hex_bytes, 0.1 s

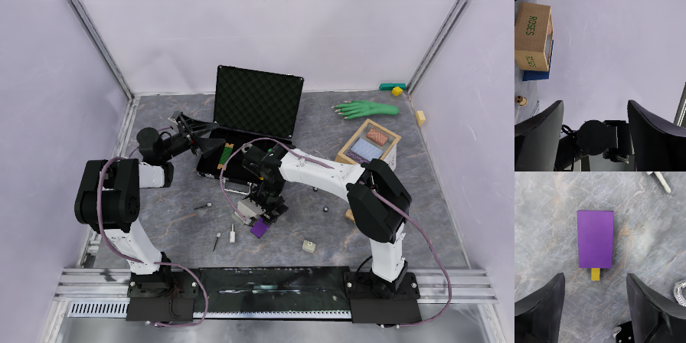R 0 795 302, -31 87 -39, -76 2 65, 58. L -137 652 502, 85 -5 52, -13 -98 12, 60. Camera 859, -2 87 50, 100 3 0

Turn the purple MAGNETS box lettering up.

8148168017E380F7FC5DD800800800800800800576
